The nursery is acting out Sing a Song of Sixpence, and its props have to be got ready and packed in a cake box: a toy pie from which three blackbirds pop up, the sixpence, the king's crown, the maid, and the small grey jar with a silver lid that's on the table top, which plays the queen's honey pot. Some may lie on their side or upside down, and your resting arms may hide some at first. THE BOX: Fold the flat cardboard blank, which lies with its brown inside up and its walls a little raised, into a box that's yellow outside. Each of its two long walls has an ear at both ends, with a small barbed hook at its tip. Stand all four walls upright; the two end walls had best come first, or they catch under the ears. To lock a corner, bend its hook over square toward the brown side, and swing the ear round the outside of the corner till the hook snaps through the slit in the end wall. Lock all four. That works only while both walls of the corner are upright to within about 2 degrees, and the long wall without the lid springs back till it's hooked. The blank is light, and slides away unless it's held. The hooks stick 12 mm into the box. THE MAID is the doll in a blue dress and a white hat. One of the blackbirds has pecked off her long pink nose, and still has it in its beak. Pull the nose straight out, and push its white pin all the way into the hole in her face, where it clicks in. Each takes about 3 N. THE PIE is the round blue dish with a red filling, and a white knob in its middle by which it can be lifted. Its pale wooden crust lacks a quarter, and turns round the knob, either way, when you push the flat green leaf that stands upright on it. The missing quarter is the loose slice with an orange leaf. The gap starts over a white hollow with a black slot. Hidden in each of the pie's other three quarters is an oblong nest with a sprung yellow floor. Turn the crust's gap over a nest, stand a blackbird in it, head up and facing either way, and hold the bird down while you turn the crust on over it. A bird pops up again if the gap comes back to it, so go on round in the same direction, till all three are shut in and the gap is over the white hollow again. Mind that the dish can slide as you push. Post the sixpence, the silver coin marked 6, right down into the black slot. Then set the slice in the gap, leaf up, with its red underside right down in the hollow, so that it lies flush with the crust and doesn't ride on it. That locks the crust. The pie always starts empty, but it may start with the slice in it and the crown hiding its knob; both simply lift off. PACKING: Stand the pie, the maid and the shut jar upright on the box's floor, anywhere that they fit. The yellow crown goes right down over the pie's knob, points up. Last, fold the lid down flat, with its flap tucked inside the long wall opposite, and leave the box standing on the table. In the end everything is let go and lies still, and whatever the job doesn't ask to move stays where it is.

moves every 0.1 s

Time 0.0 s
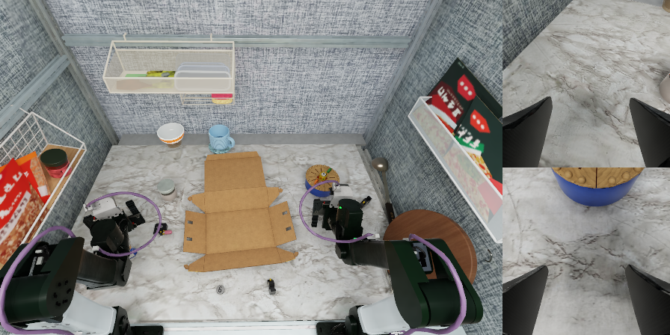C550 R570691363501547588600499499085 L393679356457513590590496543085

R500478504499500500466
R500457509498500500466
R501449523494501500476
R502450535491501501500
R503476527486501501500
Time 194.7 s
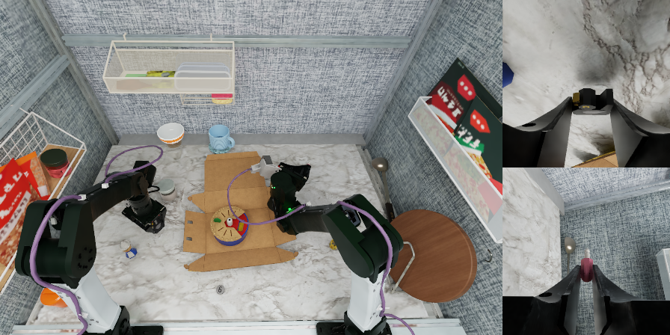C550 R549656386541503591524403492013 L420695350481597512554500584040

L478483532524501529490
L477481532525501529490
L477479533526501529490
L478477533526501529490
L478475534526501529490
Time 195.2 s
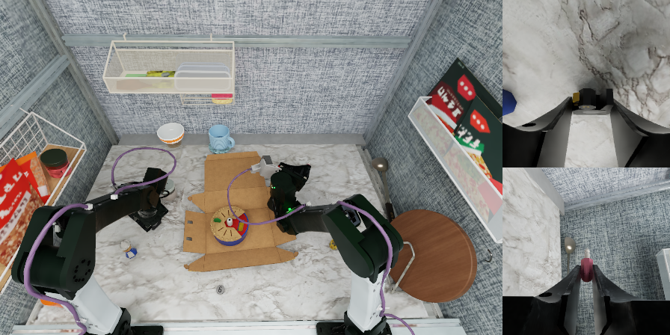C550 R549656386541503591524403492013 L415696354455584530557501582040

L479473535527501529490
L479471535527502529490
L479469535527502529490
L480466535528501529490
L481465535528501530490
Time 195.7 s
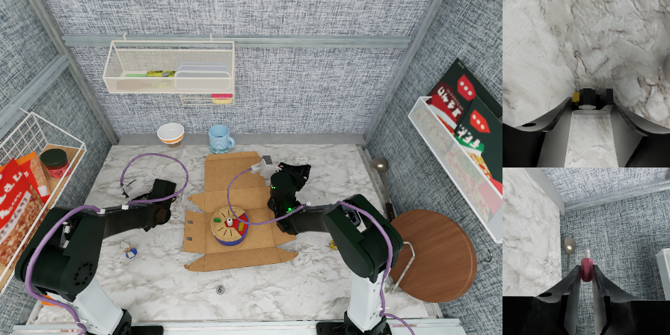C550 R549656386541503591524403492013 L410695360437561549562502578040

L483468533527500528490
L484472531525500527490
L488480526521498521490
L492483521517498515490
L495483519515497510490
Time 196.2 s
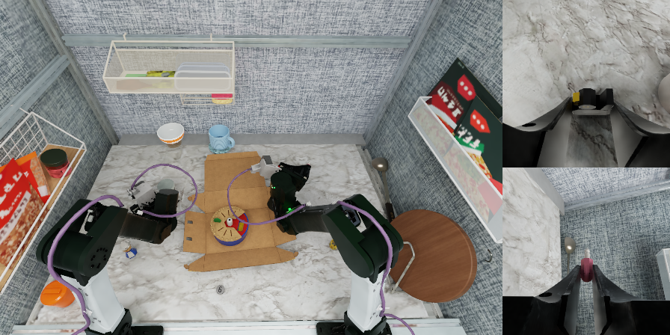C550 R549656386541503591524403492013 L406696366428536560565504576040

L497485513512497507490
L497488510510497505490
L498491507508497504490
L499493506506497503490
L499496505505497503490
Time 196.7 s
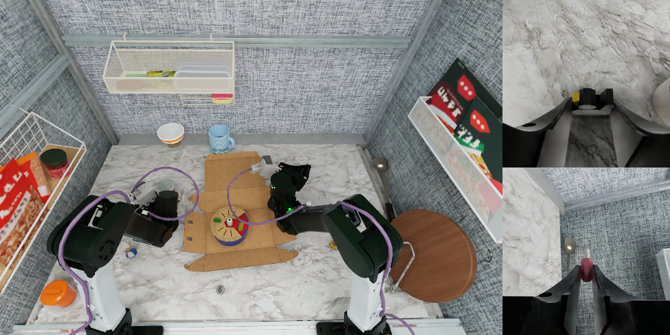C550 R549656386541503591524403492013 L405696368427530561565501576040

L499499504504497503490
L499499503503498503490
L500498502502498503490
L501499502
hold
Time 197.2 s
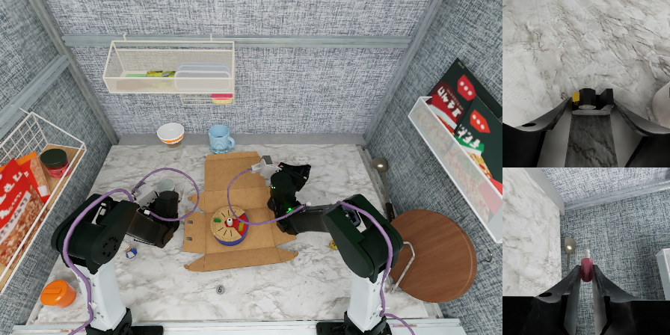C550 R549656386541503591524403492013 L405696368426527561563499577040

hold
hold
hold
L501499501
hold
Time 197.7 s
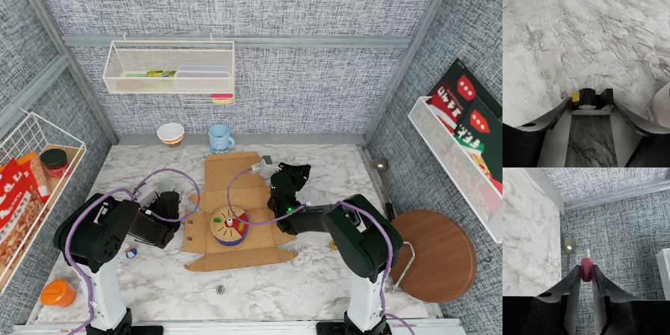C550 R549656386541503591524403492013 L405696368425526561563499578040

L501499501
L500499501
L500499501
L500499502
L500499501
L500499502
L500499502
L500499502
L500499501
L500499502
L500499502
L501499502
L500499501
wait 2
L500499501
L500499502
hold
L500499502
L500499501
L500499501
L501498501500500500516
L501497501500500500516
L502494500500500500516
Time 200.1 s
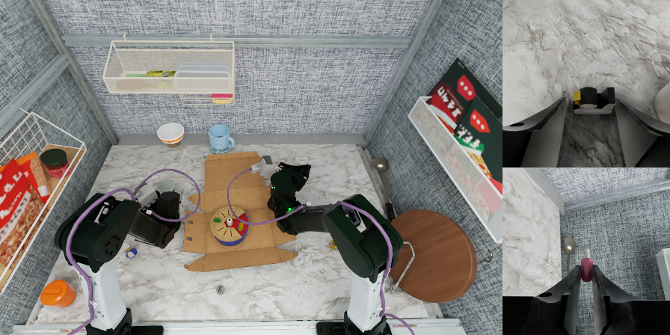C550 R549656386541503591524403492013 L405697368424527560563502578054

L503489501
L506479500
L508469500504500498500
L508463499504502498500
L507460500504503498500
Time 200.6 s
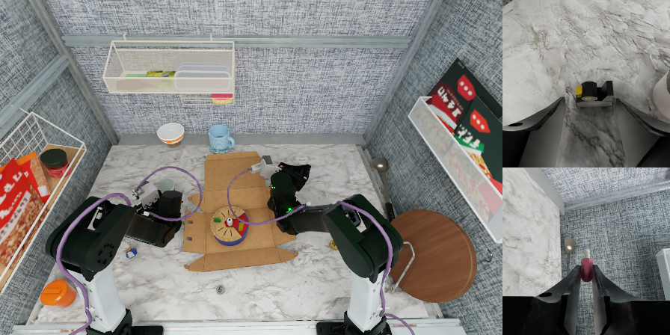C550 R549656386541503591524403492013 L407693366426528561564505576055

L504465502501508497500
L503474502496514497500
L502480503492519497500
L500485501489522498500
L498488500488524498500
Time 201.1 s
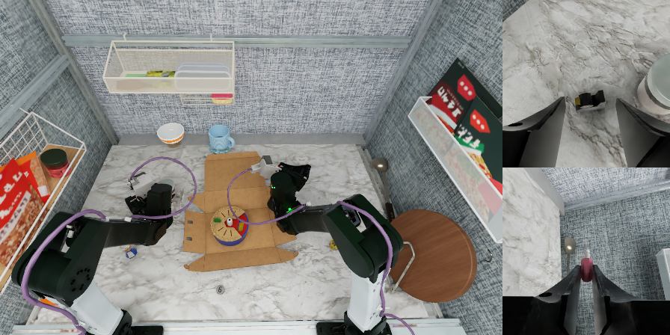C550 R549656386541503591524403492013 L408685367437535569576509564055

L501489500487526498500
L503490501487528498500
L505490501487528498500
L505490502487529498500
L506488504488529497500
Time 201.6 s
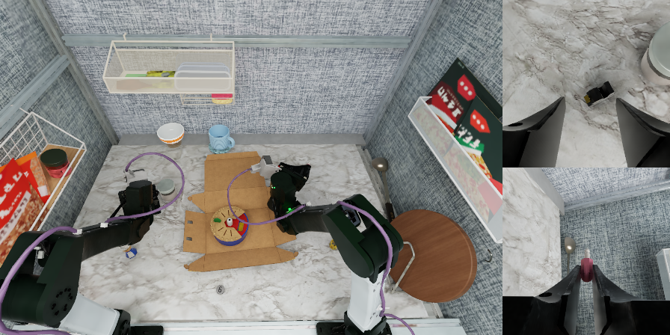C550 R549656386541503591524403492013 L406685365459552575591518538055

L507483508490529497500
L508480509492529497500
L508481508492529497500
L508483506492529497500
L507483506492529496500
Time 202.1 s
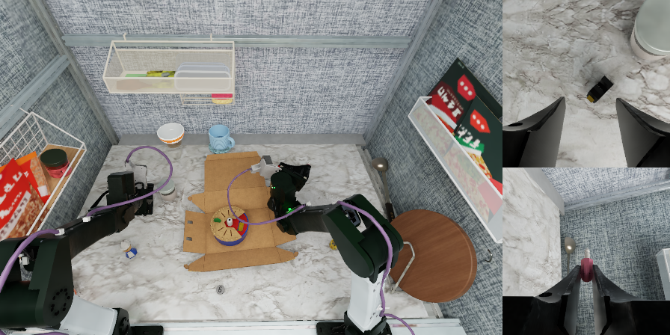C550 R549656386541503591524403492013 L406684366483567573598518506055

L507485506491529496500
L507490505490529496500
L507496503489529497500
L507500499488529496500
L507500498488529496500
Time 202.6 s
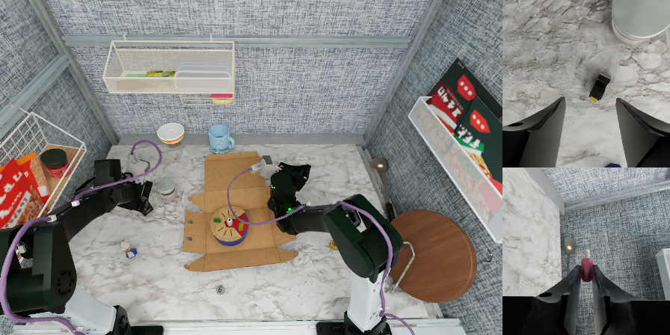C550 R549656386541503591524403492013 L405683368506578562596513474055

L506498499489529496500
L506497499489529496500
L507497497489528495500
L506497496488528495500
L506496495492521495500
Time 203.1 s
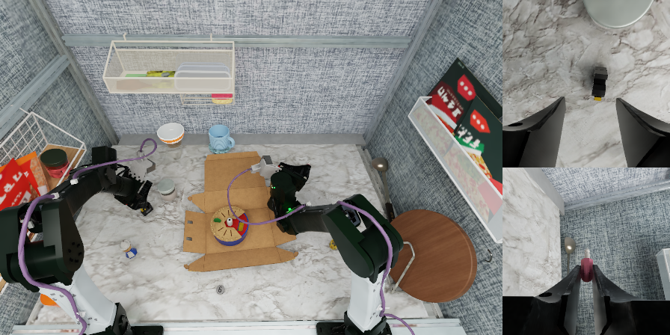C550 R549656387541503591524403492013 L405685369524587543583505444055

L506495494496513495500
L507494493499507495500
L506491497501504496500
L504490501503502496500
L503490503504501496500
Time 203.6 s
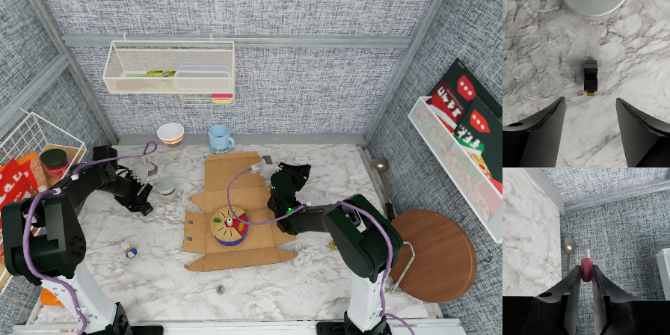C550 R549656387541503591524403492013 L406686366528589535578500438055

L503490505504501496500
L503489505504501496500
L503490505504501496500
L503489505504501496500
L503489506505501496500
L503489506505501496500
L503489506505500496500
L503489506505500496500
L503489506505500496500
L503489506505500496500
L503489506505500496500
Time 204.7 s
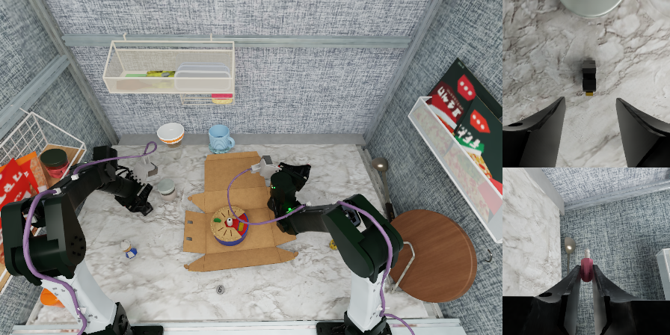C550 R549656387541503591524403492013 L406686366529589535578499437055

L502490506504500497500
L501490505504500498500
L500491505504500499500
L500491505504500499500
L499491505504500500500
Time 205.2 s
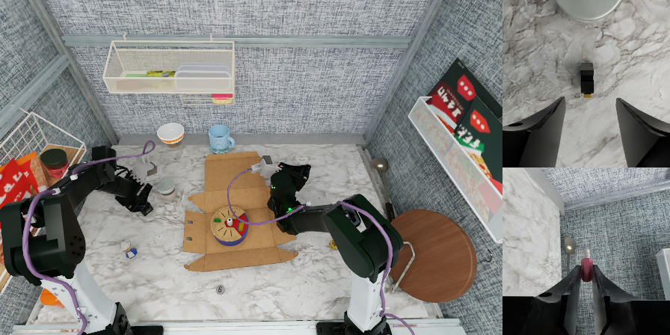C550 R549656387541503591524403492013 L407686366531588536578498437055

L499491505504500500500
L499492505503500500500
L499491505503500500500
L499491505503500501500
L499492505503500501500
L499492504503500501500
L499493504503500501500
L499493504503500501500
L500502505503499501484
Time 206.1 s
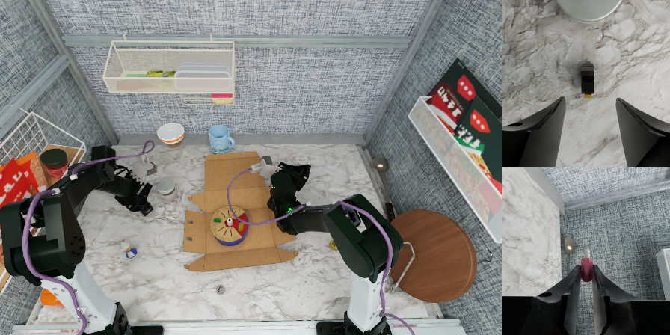C550 R549656387541503591524403492013 L407685366532588536578498437053

L500509505503499501484
L500514505503498501489
L500514502
L500516501
L501516502
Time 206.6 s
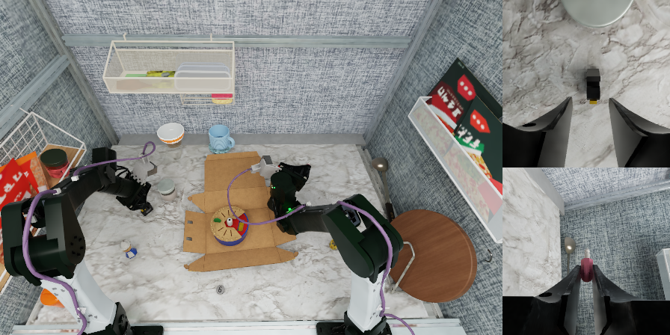C550 R549656387541503591524403492013 L407687368531586540578501437040

L501519500
L502521498
L502519498
L502518498
L503518499
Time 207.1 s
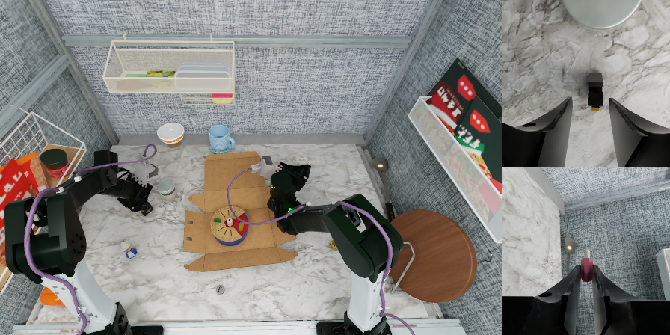C550 R549656387541503591524403492013 L406690369531586541578502438040

L503519498
L503517497
L503514497
L503511497
L503511497
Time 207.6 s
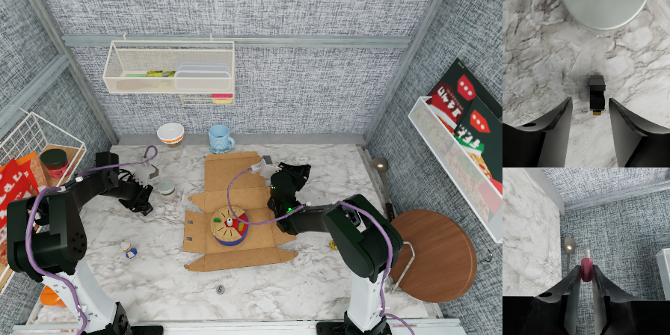C550 R549656387541503591524403492013 L406692369530586541578502438040

L503511496
L503511496
L503511496
L503511496
L503511496
L503510496
L502507497
L500503499
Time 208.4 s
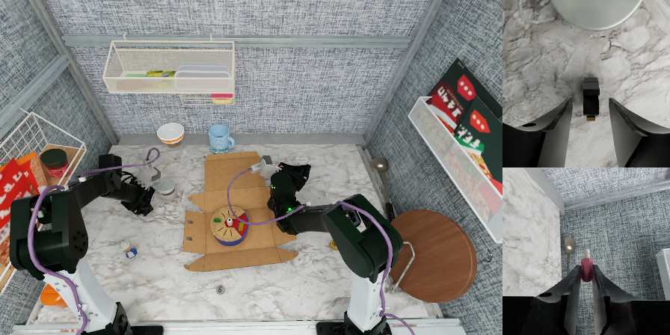C550 R549656387541503591524403492013 L408695368531587539578500438040

hold
L498500501
hold
hold
L499500500500500500460
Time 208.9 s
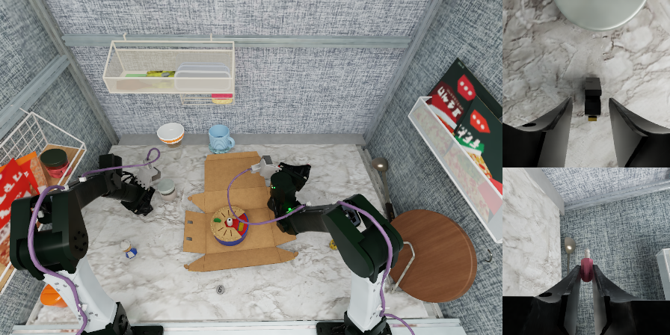C550 R549656387541503591524403492013 L407695368530587539579501438032

L499500499500500500460
L500500499500500500475
L500500499500500500484
L500499499500500500484
L500499499500500500484
L500499499
L500499499
L500499500
L500500499
R515500500500503500490 L500493499
R530500501500507500490 L500487499
R540500501500509500490 L500482499
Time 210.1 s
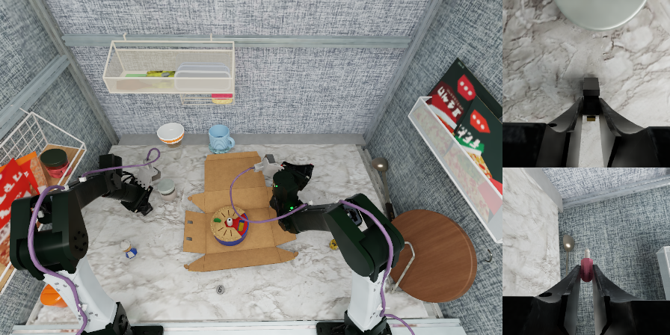C550 R554656387544503590524403491013 L407695368530587539579500439016

R546500499500511500490 L502476499
R546500497500511500490 L504469498
R542498497501510500490 L505465501
R542497497501510500490 L516459500504498502490
R543496497501510500490 L526455499505496504490
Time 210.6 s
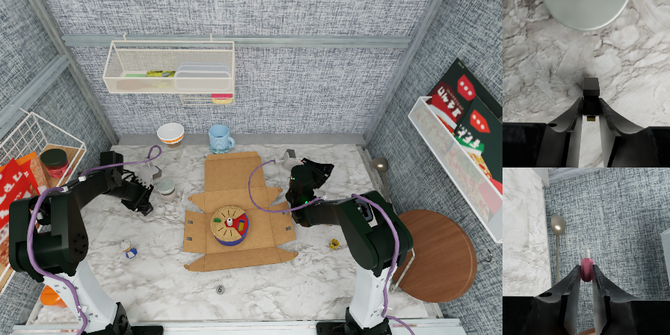C550 R571657388557503582522403488013 L410690367530588537579499439016

R542496497501510500490 L533455496505495504490
R541497497501510500490 L536459492503494504490
R539496497501509500490 L534466488501492504490
R538496498501509500490 L533471485499491505490
R529496499501507500490 L524477487499492504490
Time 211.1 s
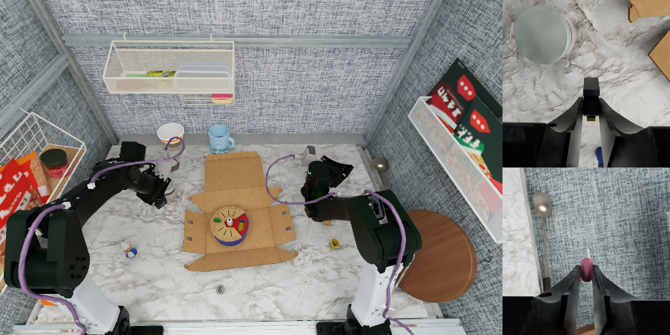C550 R588657387568503573521403485013 L427679366524588541580506441016

R516496501501504500490 L523475487500491504490
R504496502 L523472489502490505490
R498497503 L530468489503490505490
R498497503 L526469493504493504490
R498497502 L525468495505491503490
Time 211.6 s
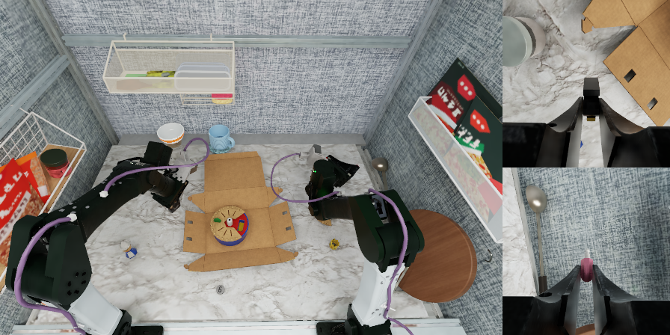C550 R591657387570503572520403484013 L440675360517590540583509445016

R498497502 L525467497505490504490
R498498502 L532466495506489504490
R498498502 L526469497506492503490
R498498502 L524474497505490503490
R498498502 L523478496505488503490
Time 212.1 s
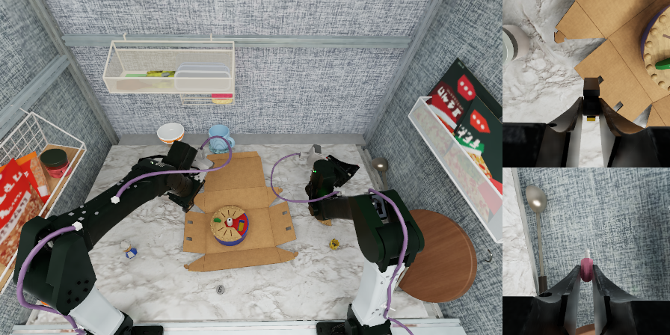C550 R591657387570503572520403484013 L453670357511590543586514450016

R498498502 L531478496505487504490
R498498502 L526483498504490503490
R498498502 L525490497503489503490
R499499501 L523495497503487504490
L531494496504486504490
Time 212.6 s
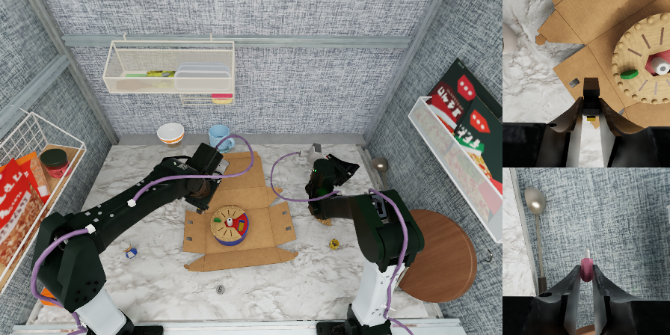C550 R591656387570502572520404483013 L466668354504589546589518459016

L527492498505490503490
L526495498505489502490
L523497499506487503490
L531498499506485503490
L527498499506488503490
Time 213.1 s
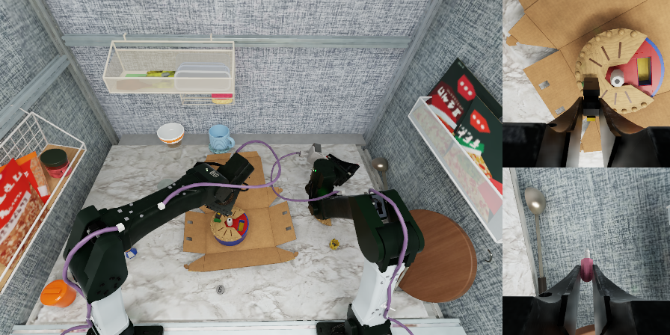C550 R591656387570502572520404483013 L481670351498588548592521467016

L527499497506488503490
L522497499506487503490
L523495501507487503490
L522497500506489503490
L513496500505491503490
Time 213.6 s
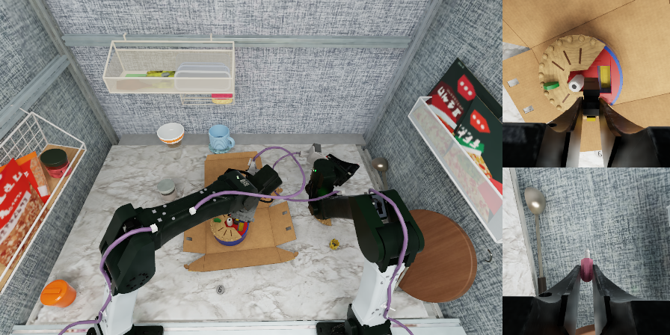C550 R591656387570502572520404483013 L493674349492586550594523476016

L505497502504492503490
L501498503504493503490
L500498504504495503490
L500497504505496503490
L499497505504497502490
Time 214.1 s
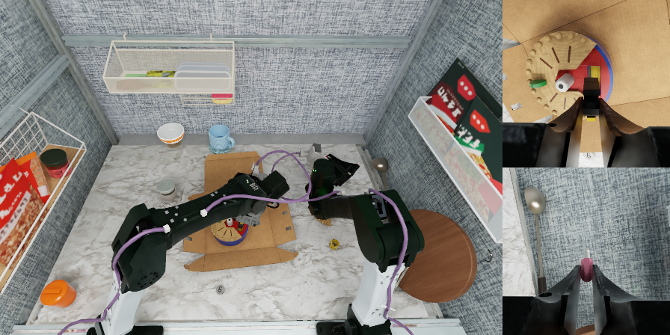C550 R591656387570502572520404483013 L496677348488586550595524481016

L498497506505498502490
L497499507504498502490
L497502507504498502490
L496502506504498502490
L495502506503498503490
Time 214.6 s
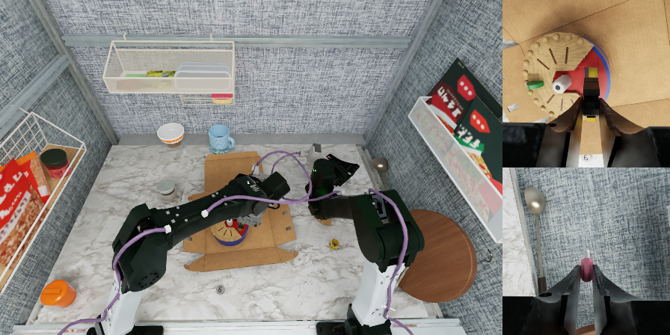C550 R591656387570502572520404483013 L496678348489586551596523482016

L495500506503499503490
L495498506504499503490
L496497506504499503490
L495497506504499503490
L495497506503499503490
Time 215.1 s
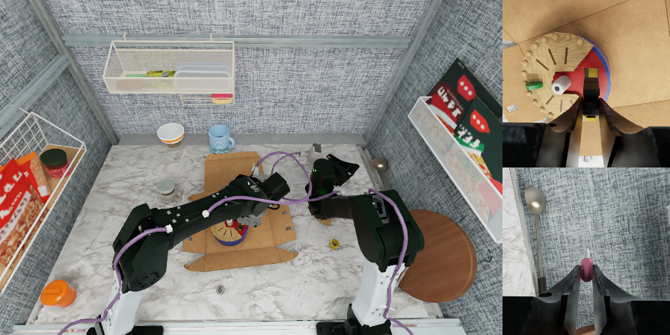C550 R591656387570502572520403483013 L496678348488585551596523482016

L495497505503499503490
L495497505503499503490
L495497505503499503490
L495497505503499503490
L495497505503499503490
L496497505503499502490
L497498504502499502490
L498498503
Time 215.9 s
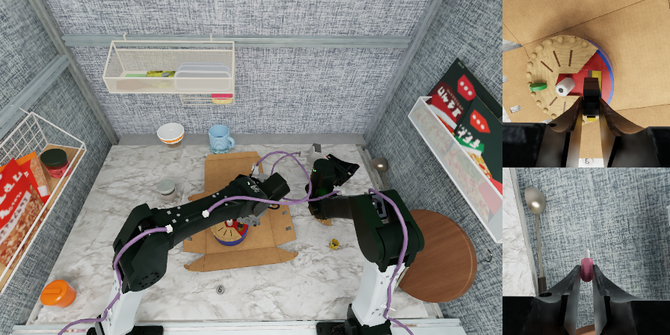C550 R591656387570502572520403483013 L496678349487584552595525483016

L498499502
L499498501
L499497501
L499497501
L499497501
L499497501
L499497501
L499497501
L500498501
L500498501
L500500501
L500503502499500500490
L500506502
L500508502
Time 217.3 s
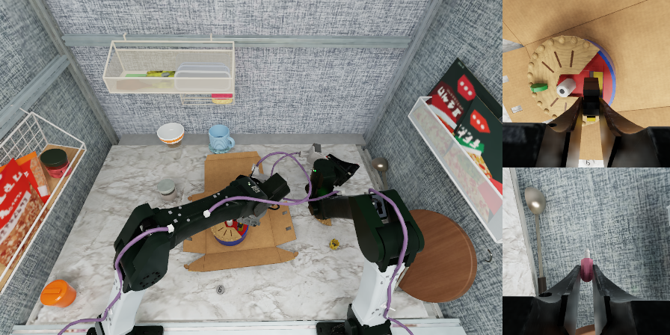C550 R591656387570502572520403483013 L495679349485584552595527484016

L500510502
L500511501
L501512501
L500513500
L500511501
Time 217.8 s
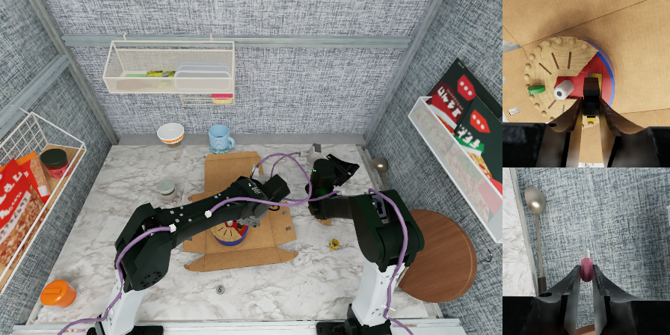C550 R591656387570502572520403483013 L495680349486584553595527484016

L500510501
L501510500
L502509500
L503509499
L505508499
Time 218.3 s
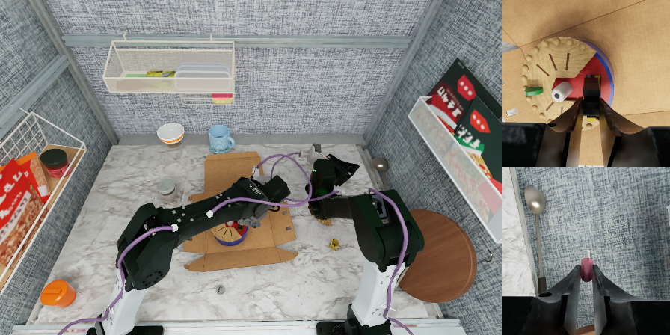C550 R591656387570502572520403483013 L495682349485584552595527484016

L506506499499500498490
L506505499499500496490
L505504500499500492490
L504505500498500488490
L502506499497500485490
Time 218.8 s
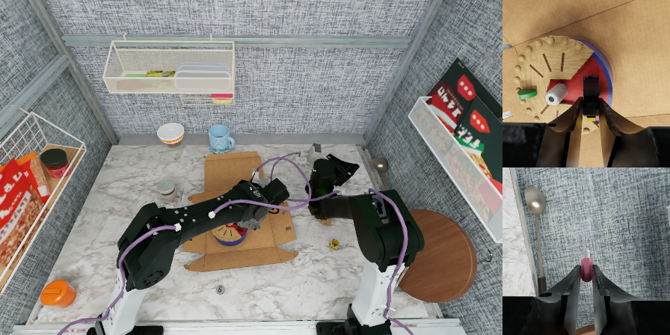C550 R591656387570502572520403483013 L495685349486585552595525484016

L504501500497501482490
L503502500497501482490
L503503500497502483490
L502504501497502485490
L501504501497502485490
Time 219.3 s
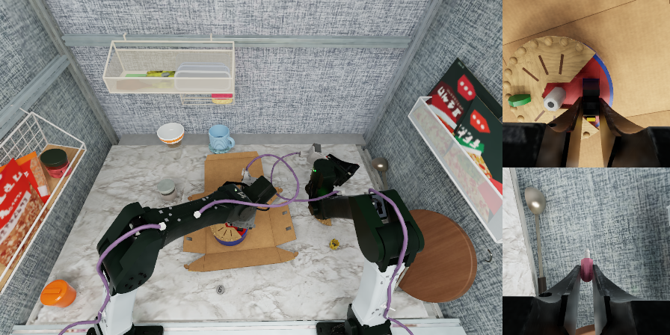C550 R591656387570502572520403483013 L494686349499587550598510485016

L502503500497502489490
L503499499498502491490
L503496499499502494490
L503496499500502495490
L503495499500502495490
L503496499500502495490
L503496499500502495490
L503495499500502495490
L503496499499502495490
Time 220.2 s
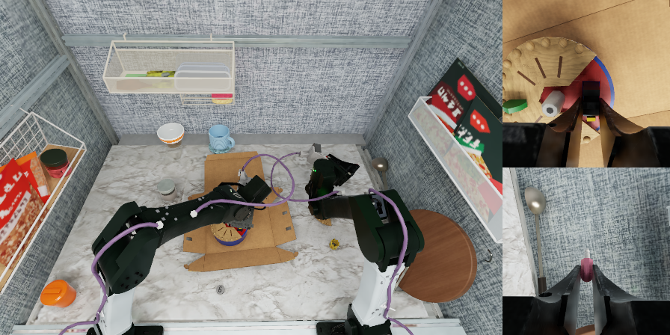C550 R591656387570502572520403483013 L494688349503587549599505485016

L503495499499502495490
L503495499499502495490
L503495499499502495490
L503495499500502495490
L503495499500502495490
L503495499500502495490
L503495499500502496490
L503496499500502496490
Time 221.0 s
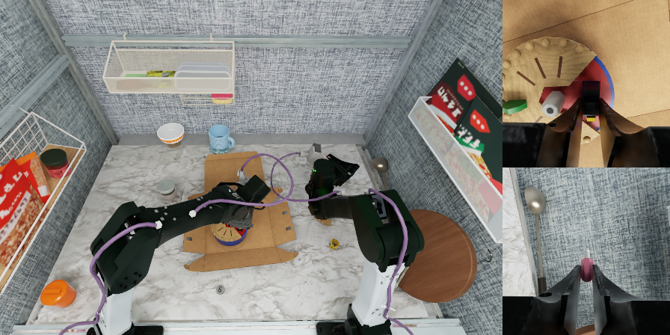C550 R591656387570502572520403483013 L494688349504587548599504485016

L503496499500502497490
L503496499500502497490
L503496499500502497490
L503496499500502497490
L503496499500502497490
L503496499500502497490
L503496499500502497490
L503496499
L503496499
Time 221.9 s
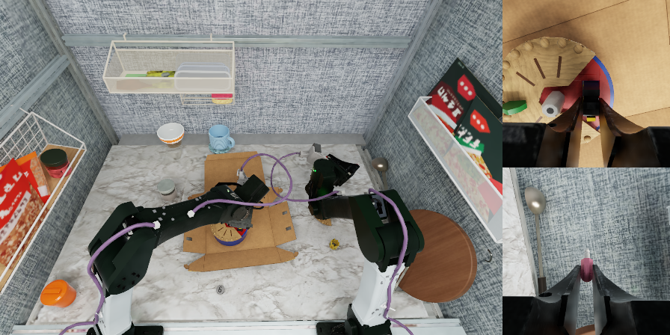C550 R591656387570502572520403483013 L494687349506588548599502484016

L503495500500501498516
L502495500500500498516
L502487500500500499515
L501481500
L501474500
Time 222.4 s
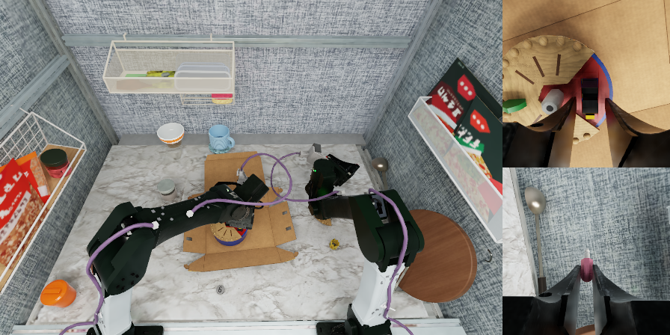C550 R591656387570502572520403483013 L494686349507588547599501483031

L500467502
L495468501499495502500
L488473499496492505500
L481482496493488509500
L476491495492485511500
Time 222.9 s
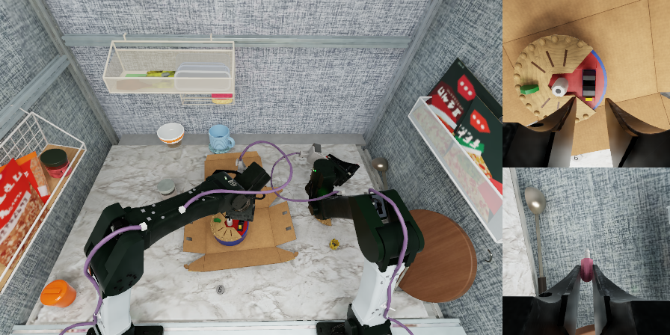C550 R591656387570502572520403483013 L494675349506588546599501487031

L474500495491485513500
L478509495492488513500
L479512495492489513500
L480510496493489512500
L481506498494489511500
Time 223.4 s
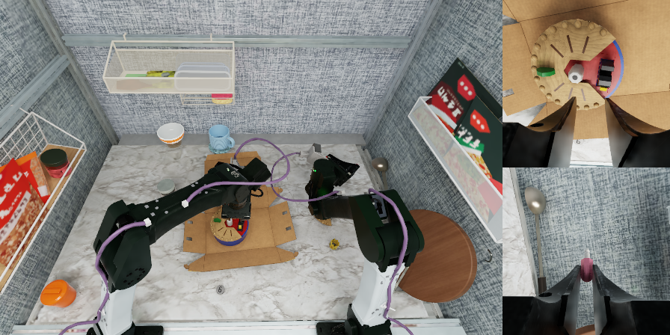C550 R591656387570502572520403483013 L490674348494592539600508497031

L481505499495489511500
L480505499495489512500
L483506499496491511500
L486506499497493509500
L488507499498495508500
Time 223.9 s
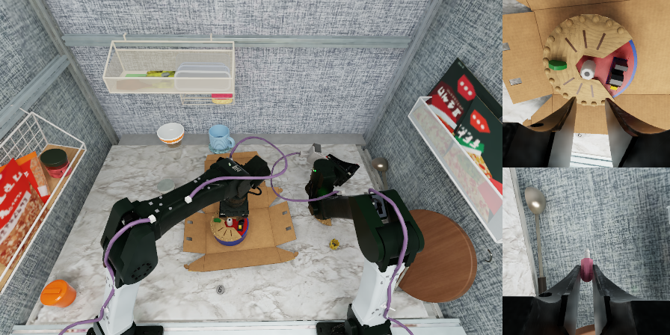C550 R591656387570502572520403483013 L487674347487593534599512505031

L490506500499496507500
L492506502499497507500
L492506502499497506500
L492506502499497506500
L492506502500497506500
L493506502499497506500
L493506502499497506500
L493506502500497506500
L493506502500497506500
L493506502500497506500
L493506502500498506500
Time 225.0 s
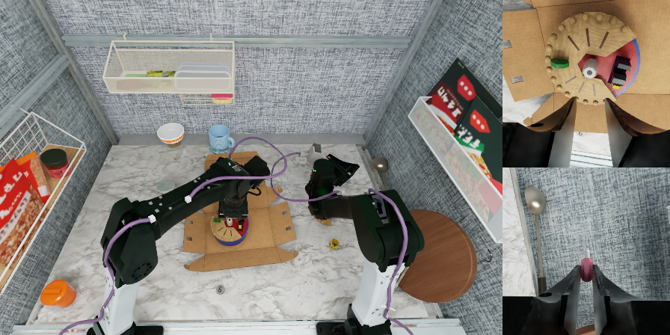C550 R591656387570502572520403483013 L486674347486593534599513505031

L493506502500498506500
L494506502499498506500
L495505501499498505500
L495505501499498505500
L495504501499498504500
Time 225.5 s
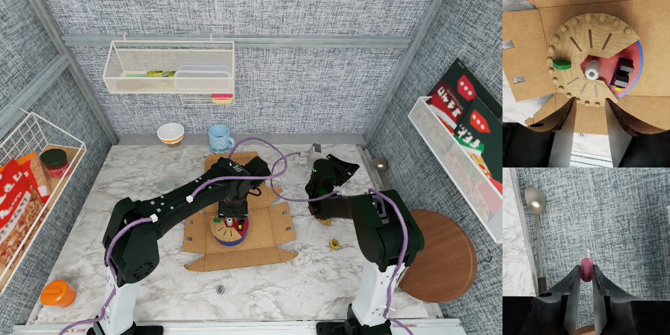C550 R591656387570502572520403483013 L485675347484593533599515506031

L495504501500498504500
L496504501500498504500
L496504502500498504500
L496504502500498504500
L495504502499499504500
L496504501499499504500
L496504501499499504500
L496504501499499504500
L496504501500499504500
L496504502500499504500
L496503501500499503500
L497502501500499503500
L497502501500499503500
